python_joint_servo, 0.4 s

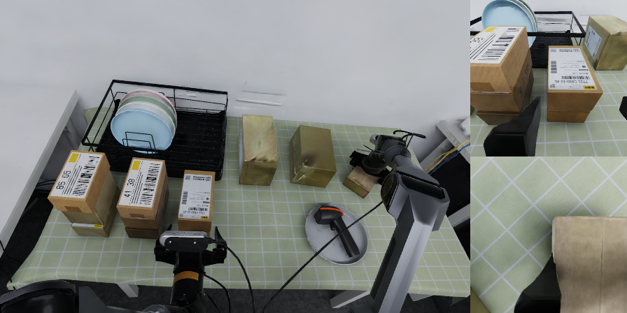R joints -27 143 -109 -10 43 27, 468 -581 23, 23 -24 -94, -75 -66 -2, 73. L joints -75 112 -45 -84 -62 27, 263 4 129, 90 -10 -41, -12 -99 -2, 99. Camera 0 4 765, 60 -16 -79, -12 -99 11
right.servo_j([-0.477, 2.501, -1.904, -0.176, 0.754, 0.475])
right.gripper.move(0.073)
left.servo_j([-1.314, 1.956, -0.780, -1.470, -1.082, 0.463])
left.gripper.move(0.099)

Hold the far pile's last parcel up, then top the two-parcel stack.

right.servo_j([-0.477, 2.487, -1.909, -0.172, 0.772, 0.470])
right.gripper.move(0.033)
left.servo_j([-1.301, 1.929, -0.788, -1.470, -1.035, 0.457])
left.gripper.move(0.100)
